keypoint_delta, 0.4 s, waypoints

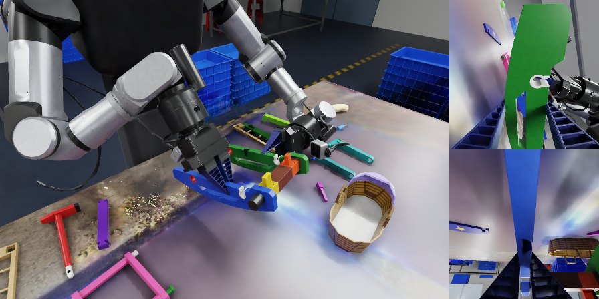R 8 432 427, 43 82 -37, 62 3 78, 14. L 108 446 538, -62 -4 -79, -16 -97 17, 57. Camera 550, 0 60 80, 100 0 0

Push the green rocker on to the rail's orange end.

R500501501509500510492499488 L496498496507539493493461507
